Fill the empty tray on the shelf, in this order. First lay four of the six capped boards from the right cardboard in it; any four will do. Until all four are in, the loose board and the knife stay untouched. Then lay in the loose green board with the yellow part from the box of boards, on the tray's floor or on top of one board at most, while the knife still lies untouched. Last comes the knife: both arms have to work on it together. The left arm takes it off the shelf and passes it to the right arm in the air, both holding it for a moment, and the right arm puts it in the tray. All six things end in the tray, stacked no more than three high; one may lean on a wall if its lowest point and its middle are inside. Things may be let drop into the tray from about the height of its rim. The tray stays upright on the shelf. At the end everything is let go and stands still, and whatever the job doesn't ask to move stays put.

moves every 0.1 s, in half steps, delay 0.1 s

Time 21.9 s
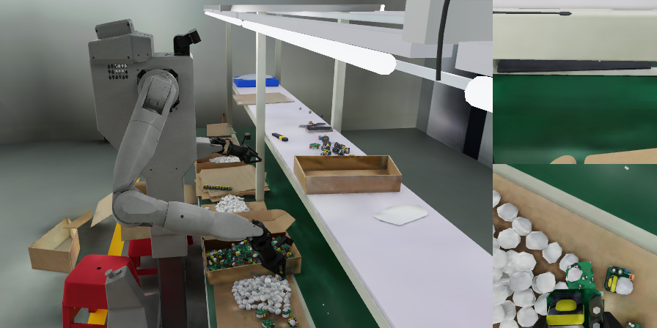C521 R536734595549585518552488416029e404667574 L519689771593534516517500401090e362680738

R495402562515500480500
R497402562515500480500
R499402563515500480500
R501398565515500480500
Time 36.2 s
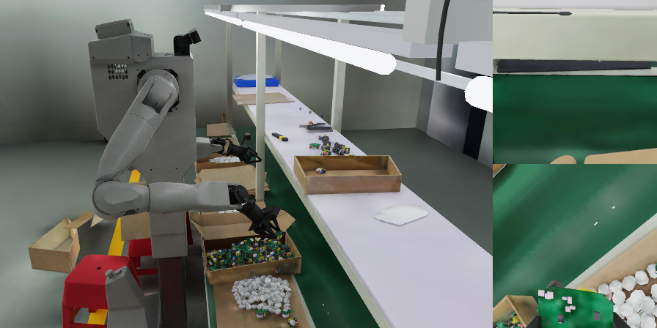C521 R533701605573568503464543417035e393654563 L519689771593534516517500401090e362680738

R510396558498482473500
R512394556498482473500
R512392554498482473500
R514392557498482473500
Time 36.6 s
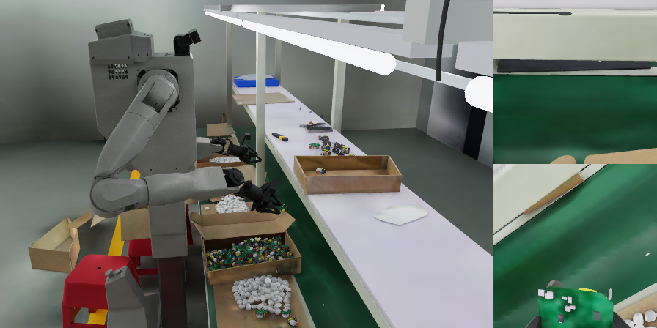C521 R535681616583554512483546413035e394652560 L519689771593534516517500401090e362680738

R514392557498482473500
R518394559496482475500
R524392560494482475500
R535402564489480476500
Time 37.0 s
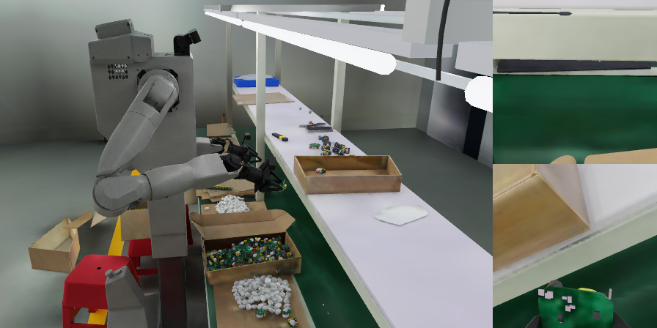C521 R538661627589540521501545411035e399650558 L519689771593534516517500401090e362680738

R528440545492486485500
R532448541490486488500
R524462530491490491500
R531468537487490492500
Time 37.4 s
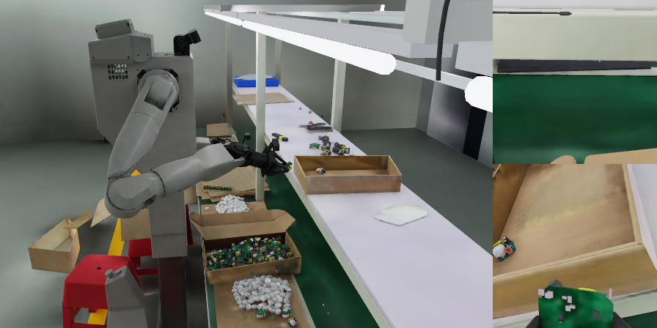C521 R543651637589534529514540409035e410650555 L519689771593534516517500401090e362680738

R529474520489494492500
R532476529487492494500
R530478518489494494500
R530480527486492496500
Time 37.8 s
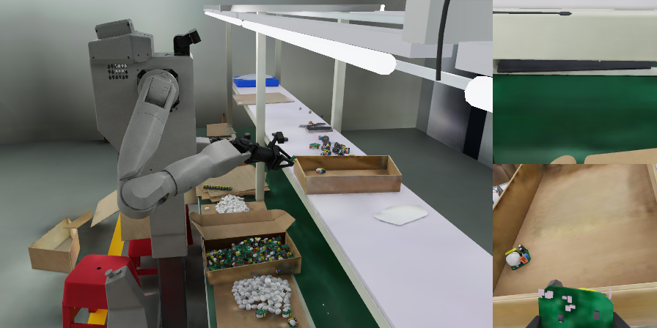C521 R548648643589534530519532407035e420650554 L519689771593534516517500401090e362680738

R530478518489494494500
R542484532482492495500
R557488537476490497500
R562494543474490500500e597518530
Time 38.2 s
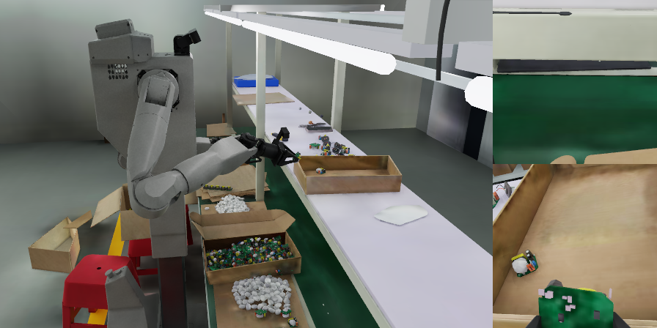C521 R554647649587536532525522406035e432651556 L519689771593534516517500401090e362680738

R577490544472490500500e605524542
R584498551469490502500e614530553
R591506558469490504500e622528562
R572504549475492504500e598518549
